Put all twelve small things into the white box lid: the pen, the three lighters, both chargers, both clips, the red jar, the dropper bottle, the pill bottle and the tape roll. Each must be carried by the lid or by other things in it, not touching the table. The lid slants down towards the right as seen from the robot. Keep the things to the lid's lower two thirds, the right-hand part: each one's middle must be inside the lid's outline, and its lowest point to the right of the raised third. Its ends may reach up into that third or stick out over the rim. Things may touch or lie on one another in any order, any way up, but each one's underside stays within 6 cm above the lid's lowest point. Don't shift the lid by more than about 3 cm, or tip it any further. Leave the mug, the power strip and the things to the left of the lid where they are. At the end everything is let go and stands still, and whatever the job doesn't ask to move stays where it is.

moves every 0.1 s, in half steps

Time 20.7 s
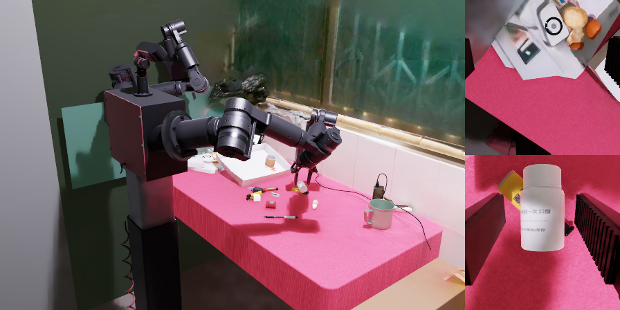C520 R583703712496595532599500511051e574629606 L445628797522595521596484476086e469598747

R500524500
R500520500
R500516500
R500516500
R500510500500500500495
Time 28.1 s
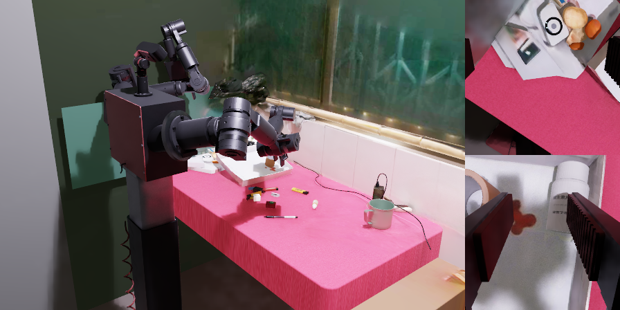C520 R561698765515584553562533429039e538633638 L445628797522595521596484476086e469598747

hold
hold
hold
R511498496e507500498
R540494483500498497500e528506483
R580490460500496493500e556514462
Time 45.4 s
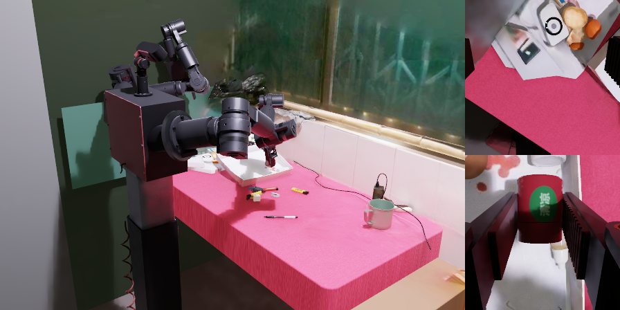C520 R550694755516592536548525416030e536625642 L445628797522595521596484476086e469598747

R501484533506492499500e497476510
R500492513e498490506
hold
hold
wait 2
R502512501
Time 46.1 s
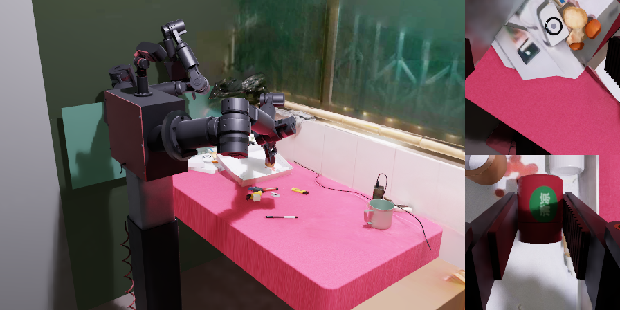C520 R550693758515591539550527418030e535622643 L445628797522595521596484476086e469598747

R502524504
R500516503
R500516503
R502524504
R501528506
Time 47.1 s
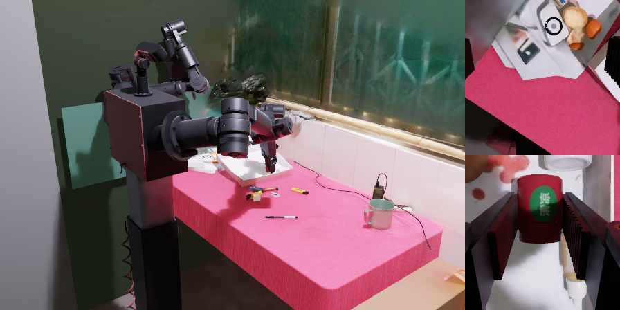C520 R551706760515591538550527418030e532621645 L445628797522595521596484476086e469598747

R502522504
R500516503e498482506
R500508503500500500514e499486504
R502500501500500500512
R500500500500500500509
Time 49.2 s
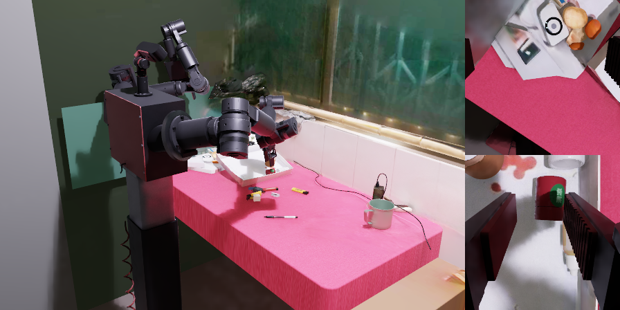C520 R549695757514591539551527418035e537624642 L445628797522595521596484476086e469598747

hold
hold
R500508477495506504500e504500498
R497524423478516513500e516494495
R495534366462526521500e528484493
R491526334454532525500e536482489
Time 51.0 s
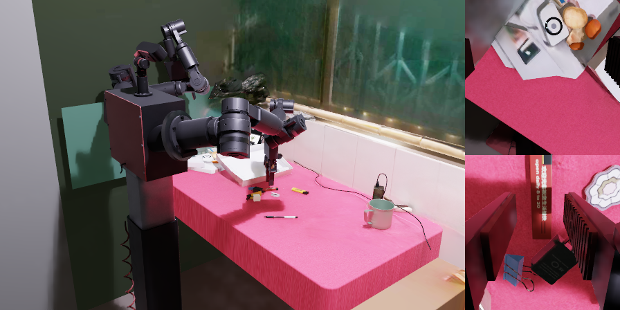C520 R546706719500600501523501403035e545623638 L445628797522595521596484476086e469598747

R500528500
R498530499
R498528499
R501518498
R500512500
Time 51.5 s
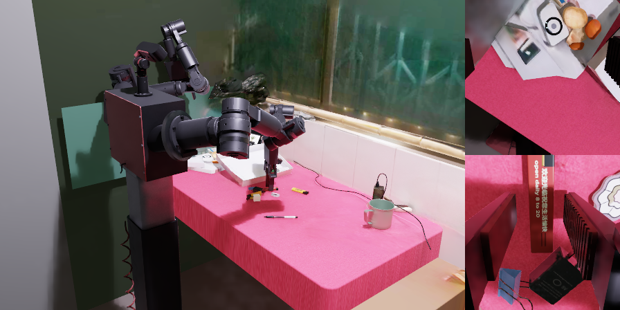C520 R547711719500600501523501403035e545625638 L445628797522595521596484476086e469598747

R500512500
R498508499498500499495
R498504499498500499495
R499500502500500500492
R500500503502500501492
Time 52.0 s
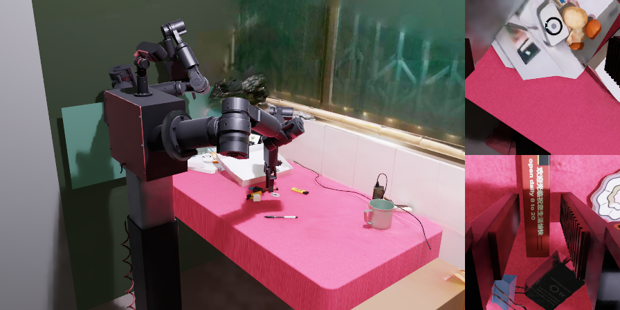C520 R546714718501600500523499403030e544625638 L445628797522595521596484476086e469598747

R499500502500500500492
R502500501500500500492
R502500501500500500492
R499500502500500500492
R500500503500500500492
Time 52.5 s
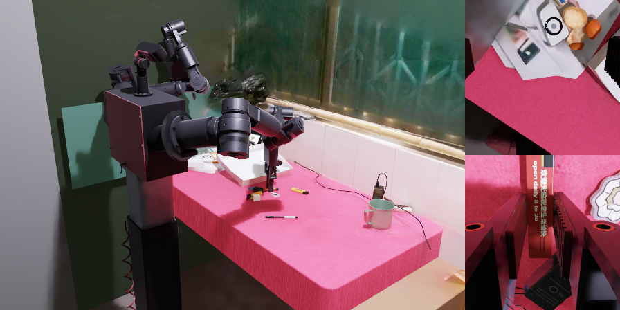C520 R547714718501600499523499403018e544624638 L445628797522595521596484476086e469598747

R500500503502500501495
R500500500500500500495
R500496500500500500506
R500488500
R501480498
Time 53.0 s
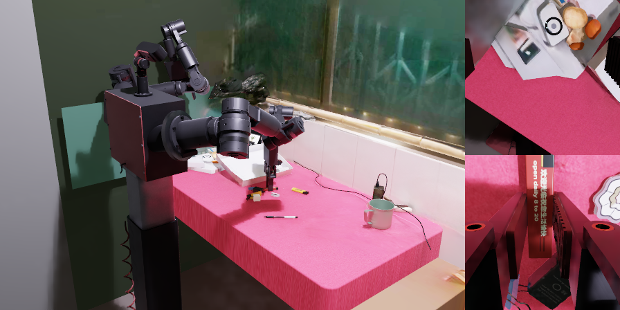C520 R546712718501600500523500403017e544624638 L445628797522595521596484476086e469598747

R500474500
R500472500
R502470501
R500470500
R500470500
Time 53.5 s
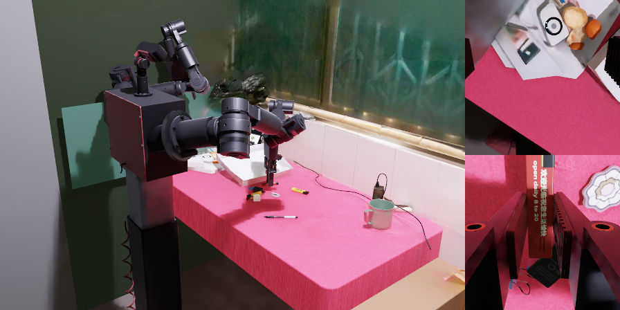C520 R546706718501600499523499403017e545622639 L445628797522595521596484476086e469598747

R502482501
R502494501
hold
hold
R486498512503492502500e498496503
R450490547511474506500e485480514
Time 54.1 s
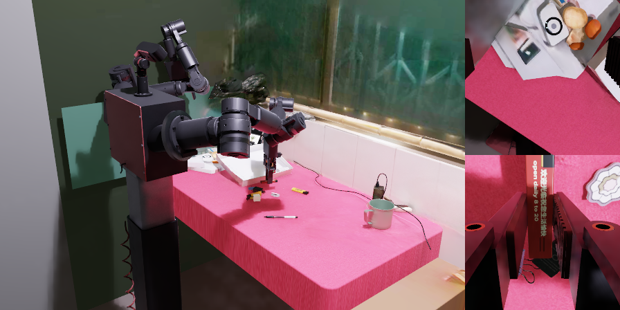C520 R544703721499600502528502404017e544620640 L445628797522595521596484476086e469598747

R413478587518454509500e470462527
R390468608526444509500e458450533
R389460609528448509500e459450529
R408460591526456505500e462456524
R443472557516474502500e474470515
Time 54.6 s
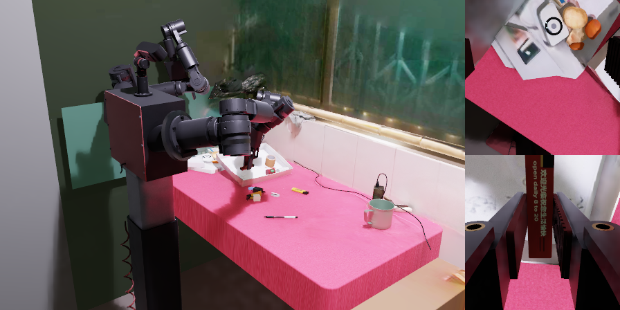C520 R521695744488597520564523427017e537610646 L445628797522595521596484476086e469598747

R479490522506490499500e484486508
R494496505
hold
hold
hold
R499512502
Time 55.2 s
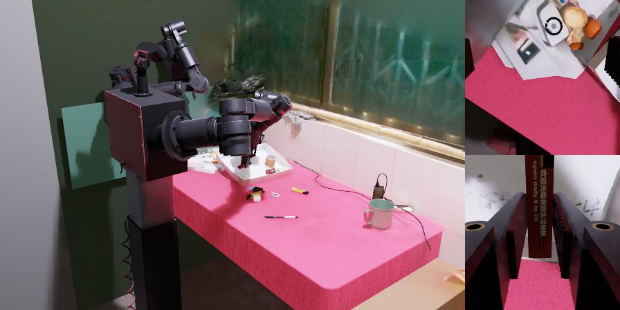C520 R518694747487597522568525431017e534609647 L445628797522595521596484476086e469598747

R499524502
R499528502
R498530503
R498530503
R496530502
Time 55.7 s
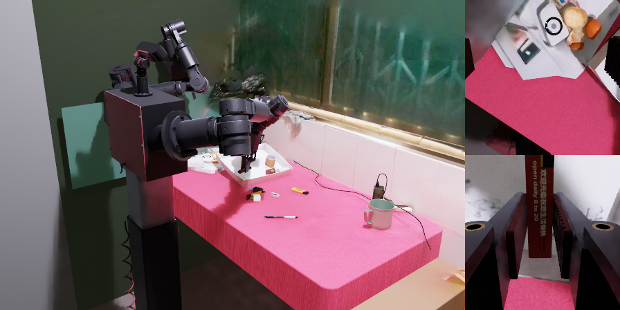C520 R518701748488597522568524431017e532610648 L445628797522595521596484476086e469598747

R496530502
R496528502
R497522500
R499516502
R499508502499500502514
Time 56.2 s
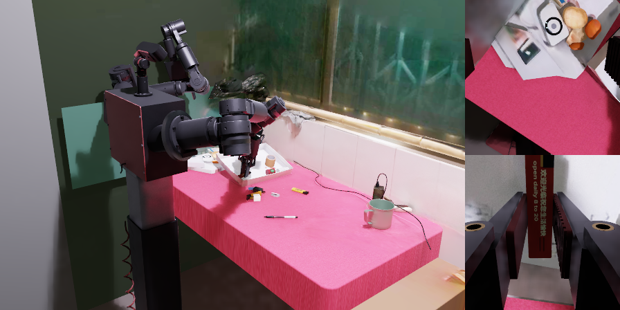C520 R517708748488597522568524431018e529610648 L445628797522595521596484476086e469598747

R498502499499502502512
R500500500500502500510e507506498
hold
hold
hold
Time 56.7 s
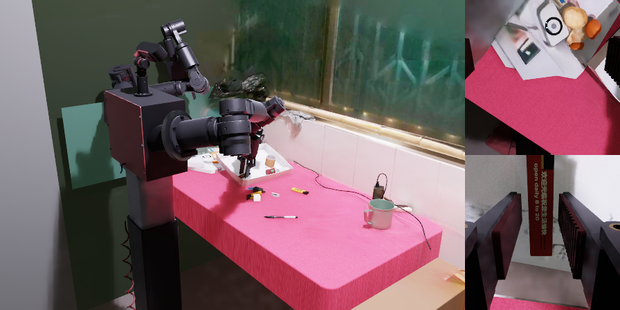C520 R517707748488597522568524431027e528610649 L445628797522595521596484476086e469598747

hold
R500488497
R504476495
R505474494500498500520
R506474495500500500520
R502484497500500500515
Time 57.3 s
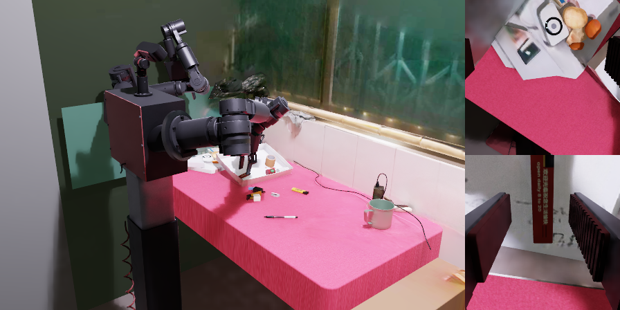C520 R517701747487597522568525431044e532610647 L445628797522595521596484476086e469598747

R504482498
R504476495
R505472494
R505474494
R505486496
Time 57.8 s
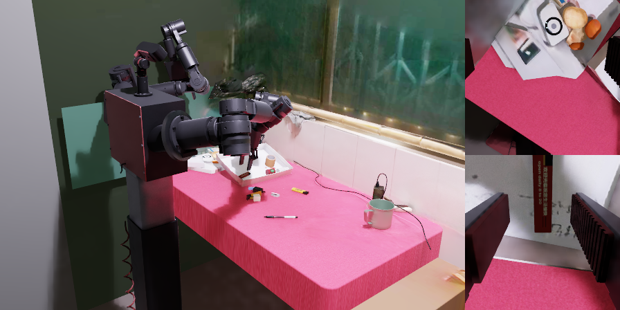C520 R518696746487597522568525431045e535610646 L445628797522595521596484476086e469598747

R503496500
hold
hold
R500500497e504504498
R500502493498508499500e501506498
R504508485494514498500e497504500
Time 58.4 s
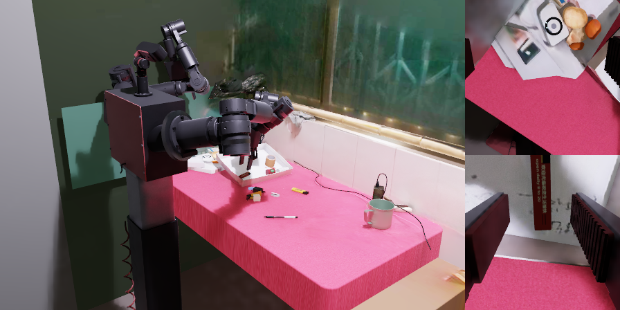C520 R518696745488597522565524428045e536611646 L445628797522595521596484476086e469598747

R506510479490518497500e489504504
R507512473488526496500e486504505
R507512468486532495500e488506503
R510512463485536494500e485508504
R513512460484538491500e485508504
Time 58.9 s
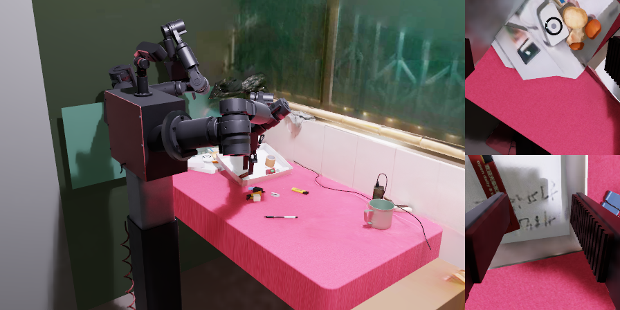C520 R521699738497599512545512411045e533612647 L445628797522595521596484476086e469598747

R514510458486542489500e485508504
R515506456487546488500e486510502
R515504456488546486500e483510502
R517500458491546486500e483510502
R517498458492548484500e484510501
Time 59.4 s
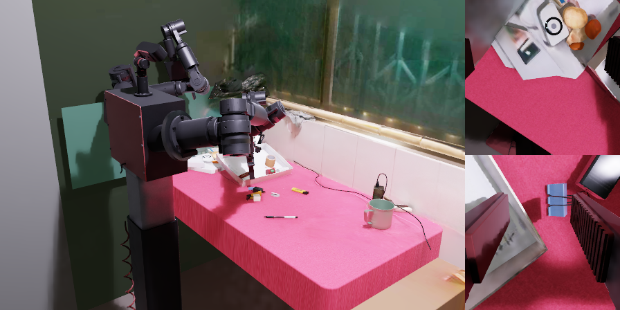C520 R527700725512599497497498400045e528614648 L445628797522595521596484476086e469598747

R518496459493546482500e480508503
R516492462495544484500e482506504
R513490465496540485500e483506502
R513490470496536485500e486504502
R510492473498532486500e486504502
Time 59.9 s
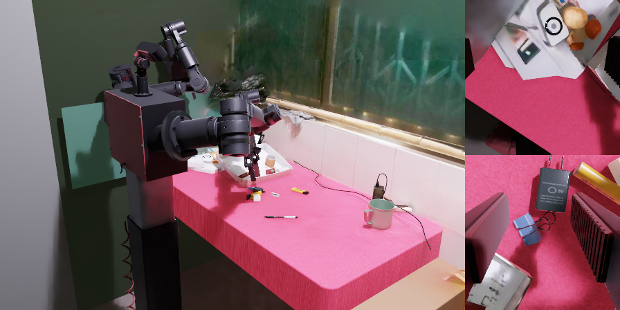C520 R531699716524596486458497409045e523615649 L445628797522595521596484476086e469598747

R508492479501526488500e493506500
R506494485502518491500e496506499
R504496491499510494500e494500501
R502498497e494498501
hold
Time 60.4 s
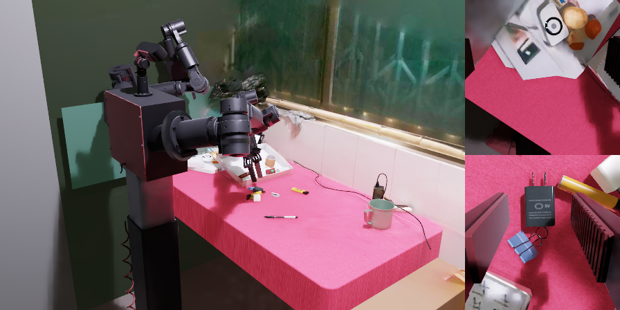C520 R532698712527595483447500415045e522616649 L445628797522595521596484476086e469598747

hold
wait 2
R500506500500498500500
R498514499
R498522499
R498528499
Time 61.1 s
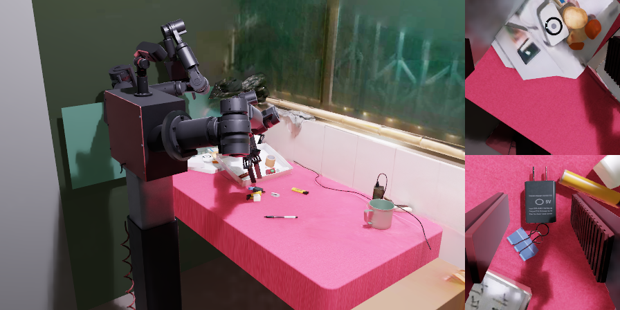C520 R532700713527595484448500415045e521617648 L445628797522595521596484476086e469598747

R500530500
R500528500
R500528500
R498530499
R500530497e504500498
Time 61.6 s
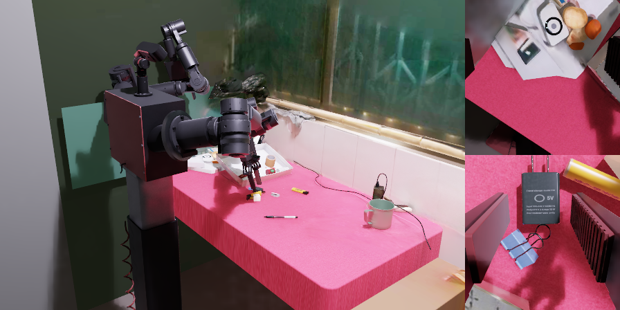C520 R531708713527595483448500415045e520619648 L445628797522595521596484476086e469598747

R500528500e504498498
R502522497
R500516500
R500510500500498500495
R500502500500500500495
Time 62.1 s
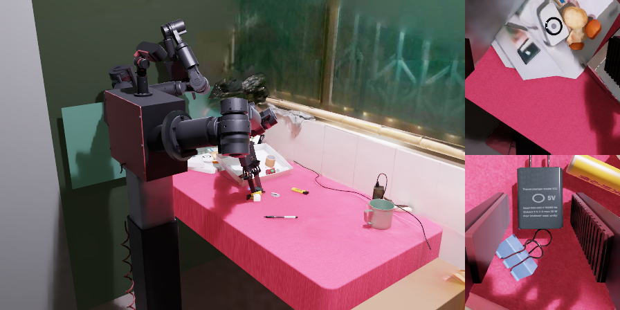C520 R532713713527595484448500415043e520619648 L445628797522595521596484476086e469598747

R500500500500500500495
R500500500500500500492
R500500500500500500492
R500500500500500500492
R500500500500500500492
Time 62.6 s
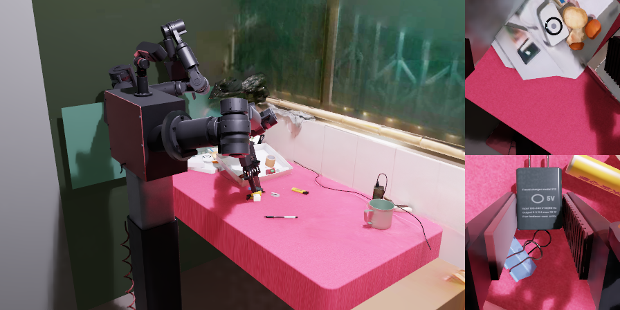C520 R532713713527595483448500415031e520619648 L445628797522595521596484476086e469598747

R500500500500500500492
R500500500500500500492
R500500500500500500495
R500500500500500500495
R500494500500500500506
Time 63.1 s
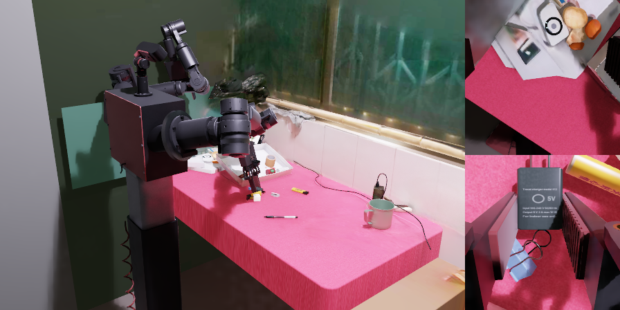C520 R532713713527595483448500415029e520619648 L445628797522595521596484476086e469598747

R500488500
R500488500
R500492500
R500484500
R500474500
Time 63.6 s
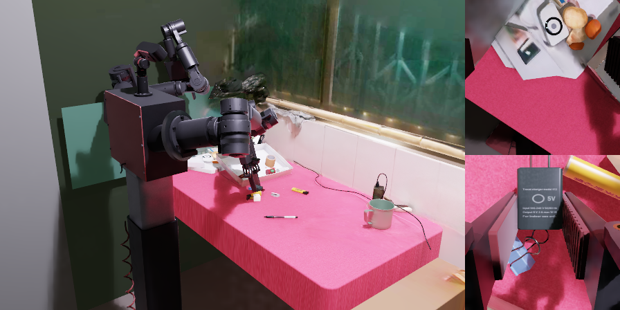C520 R532709712527595483448500414029e521619648 L445628797522595521596484476086e469598747

R502470501e516484502
R502472501e516482502
R503470502
R502470501
R500470503
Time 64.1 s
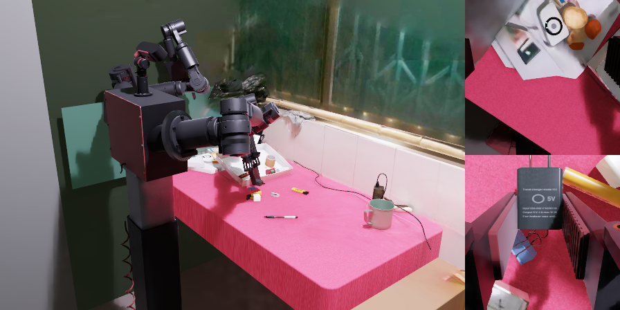C520 R532702713527595483448500414029e522615649 L445628797522595521596484476086e469598747

R502472504
R501472508
R500474513
R500474513
R500474513
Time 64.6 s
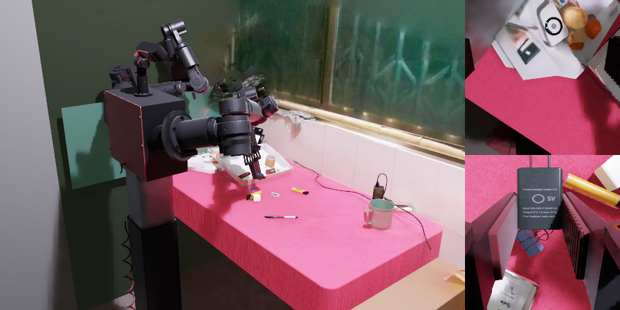C520 R532695715527595483448500415029e521609650 L445628797522595521596484476086e469598747

R501484508
R500494503
hold
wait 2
R503504512504496501500e506502499
R510512547512484504500e515506496
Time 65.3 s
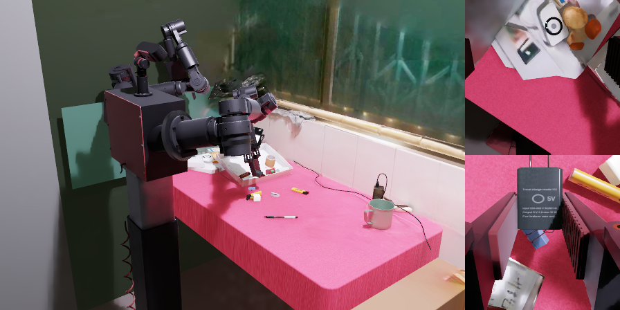C520 R532694717527595485449500414029e520607651 L445628797522595521596484476086e469598747

R520518587522470504500e522506494
R524518618532462504500e534508491
R524514635536456502500e541510488
R520504637537454500500e540510487
R513494627536456499500e541510485
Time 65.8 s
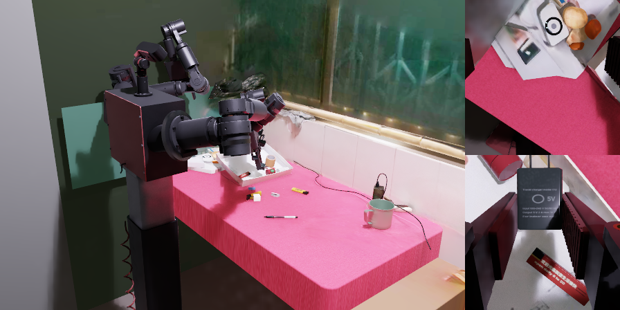C520 R537696751522594526488529405029e530609648 L445628797522595521596484476086e469598747

R507490608532462497500e538508486
R506488579525470496500e531506488
R504492545515482496500e519504492
R504498515506494499500e508502496
hold
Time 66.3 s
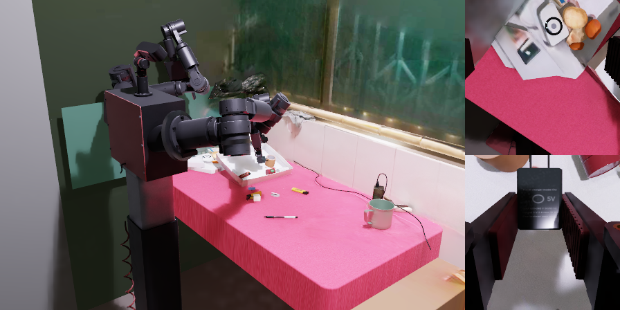C520 R538694766518588544507543410029e535610646 L445628797522595521596484476086e469598747

hold
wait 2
R500512503
R501522506
R501528506
R501528506
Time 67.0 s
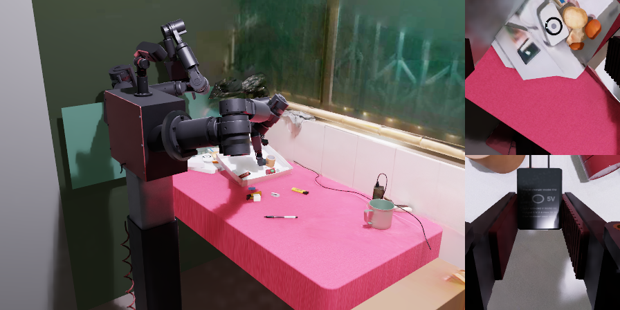C520 R538698767518588544507543410029e533611646 L445628797522595521596484476086e469598747

R502528504
R504528505
R501524506
R499518504
R500508500500502500514
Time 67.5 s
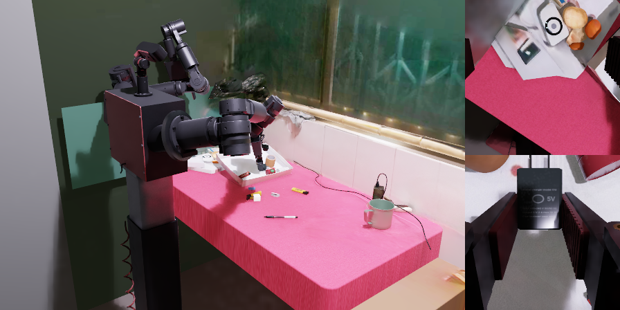C520 R539705768518588543507543410030e529612648 L445628797522595521596484476086e469598747

R500500500500502500512
R500500500500500500509
hold
hold
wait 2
R496490495
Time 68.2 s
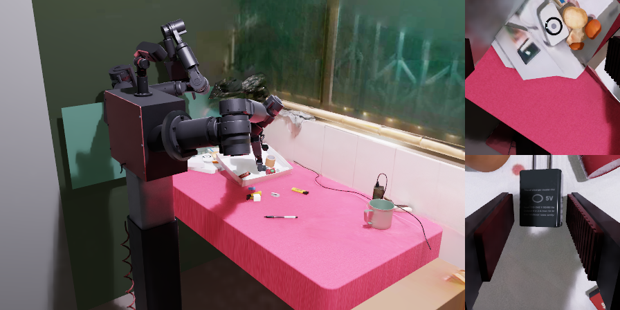C520 R538704768518588544506543410039e529612648 L445628797522595521596484476086e469598747

R496480489
R497476488
R497476488500498500495
R497474488500498500495
R497476488501500498495
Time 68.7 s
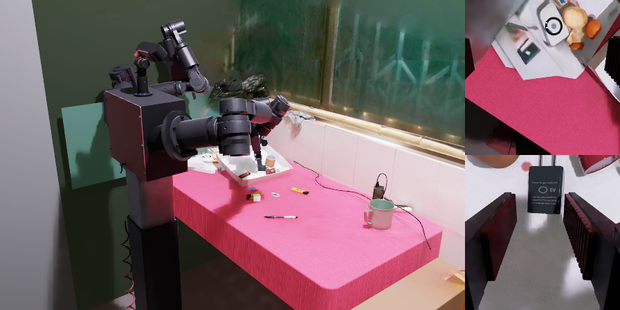C520 R537697765518588544506544410034e536612645 L445628797522595521596484476086e469598747

R498486493501500498493
R499486492498498499494
R498478489
R497474488
R496474489
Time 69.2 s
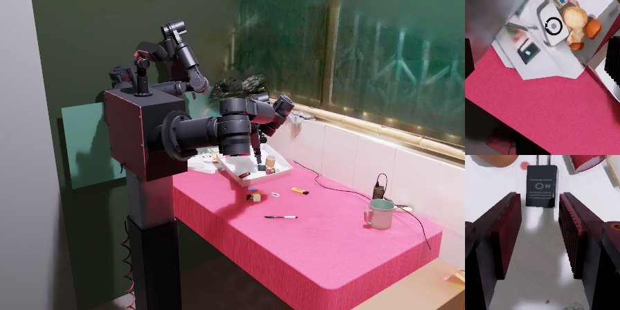C520 R536693763518588544507543410028e540612644 L445628797522595521596484476086e469598747

R498486493
R500494497
R500498500
hold
hold
R497506488497498500500e505506496
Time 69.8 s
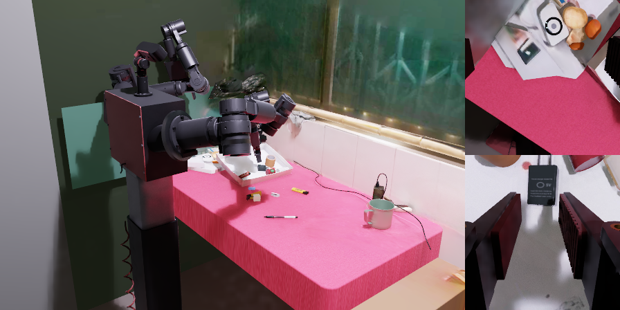C520 R536691762518588544507543410028e541612643 L445628797522595521596484476086e469598747

R492520454487488500500e516518489
R487536410474476501500e526530479
R483542375466468502500e531542471
R487538350460462503500e536548465
R490528336461456506500e538552459
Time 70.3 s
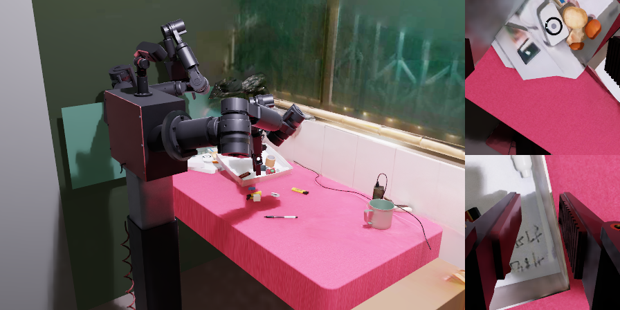C520 R532700732508597521535517408028e548621637 L445628797522595521596484476086e469598747

R497516336462456507500e539550454
R505508352468462506500e531542458
R508502382476470505500e525534463
R507500430488482503500e515522476
R503502472494494501500e504508491
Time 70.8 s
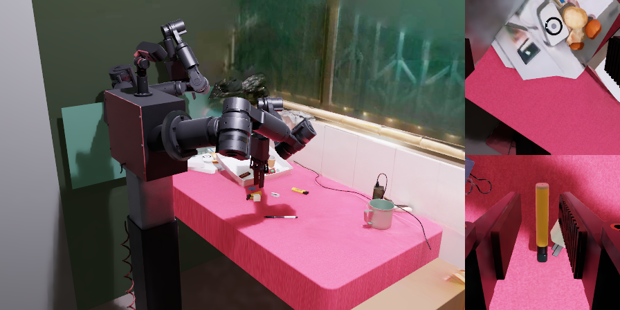C520 R533701702501600500559500419028e555629628 L445628797522595521596484476086e469598747

R499500494
hold
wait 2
R502512501
R503524502
R503530502
